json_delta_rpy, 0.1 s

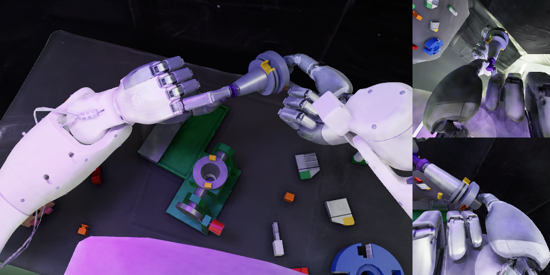R 552 -43 298, 56 83 2, 16 -14 98, 28, tips -44 -76 199, -42 -113 200, -21 -75 99, -2 -79 92, 15 -87 82. L 464 43 316, 49 -86 -15, -2 -18 98, 14, tips -42 86 193, -42 110 196, -20 75 102, 0 77 96, 19 83 84. Camera 187 3 796, 38 9 -92, 24 -97 0

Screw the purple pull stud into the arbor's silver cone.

{"right": {"position": {"x": 0.4, "y": 0.5, "z": 1.1}, "grip": 0.00}, "left": {"position": {"x": 0.4, "y": 0.7, "z": 0.8}, "rotation": {"roll": 0.3, "pitch": -0.4, "yaw": 0.0}, "grip": 0.00}}
